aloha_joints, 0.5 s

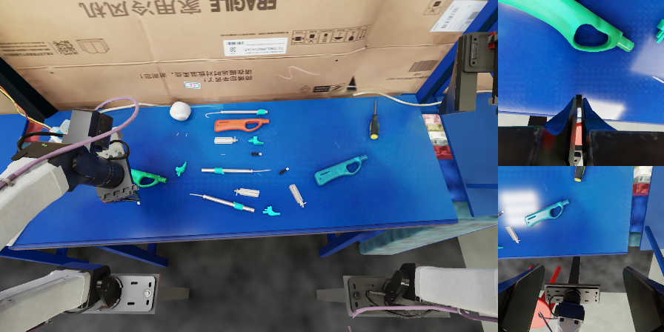R joints -10 85 110 -87 -5 -9, 274 -350 320, 48 0 -88, 0 -100 0, 87. L joints -5 74 42 -44 1 -23, 211 274 61, 24 -4 -97, 29 -95 12, 5. Camera 0 -5 702, 41 2 -91, 1 -100 -1
[-0.089, 1.284, 0.725, -0.764, 0.021, -0.403, 0.06, -0.180, 1.480, 1.916, -1.513, -0.090, -0.156, 1.00]

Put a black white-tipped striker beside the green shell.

[-0.068, 1.349, 0.718, -0.760, 0.004, -0.359, 0.00, -0.180, 1.480, 1.916, -1.513, -0.090, -0.156, 1.00]
